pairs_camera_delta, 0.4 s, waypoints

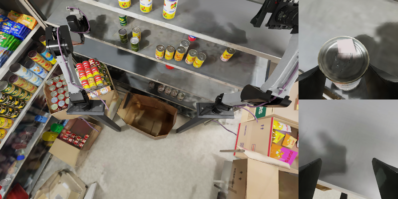R 478 -329 607, 3 -63 78, 100 6 1, 87. L -478 -545 1057, -15 -82 55, 99 -14 6, 59. Camera 881, 2 -33 -95

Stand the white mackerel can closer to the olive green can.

R: position x=+0 y=+0 z=+0 | L: position x=+0 y=-7 z=-22 rotation rx=+1.6 ry=-0.5 rz=+0.2 grip=-41
